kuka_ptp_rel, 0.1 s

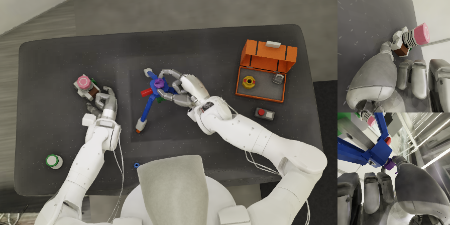R joints 57 -44 13 99 -64 -32 -1, 500 13 241, 21 95 -23, -98 20 -9, 34, tips -49 -76 196, -46 -117 195, -23 -77 97, -4 -81 91, 15 -88 82. L joints 23 -36 49 86 130 16 9, 545 270 35, 72 62 -32, 66 -75 2, 77, tips -55 55 200, -54 146 199, -21 75 100, -1 76 94, 18 83 84. Camera 75 26 1538, 24 -2 -97, -10 -100 0

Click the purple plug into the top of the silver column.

R: PTP_REL {A1 -0.02, A2 -0.09, A3 0.02, A4 0.03, A5 0.04, A6 0.03, A7 0.06}
R: GRIP(19.4)
L: PTP_REL {A1 -0.43, A2 0.60, A3 1.00, A4 -0.29, A5 -0.71, A6 -0.70, A7 0.38}
L: GRIP(78.5)
